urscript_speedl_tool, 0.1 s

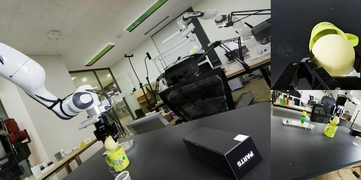R -233 169 740, 0 100 -1, -91 0 42, 64. Camera 309, 2 -4 100, 89 45 0

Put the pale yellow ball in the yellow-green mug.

speedl(in_tool([-0.003, 0.001, 0.014, 0.00, 0.00, 0.00]), a=5)
rq_move(187)
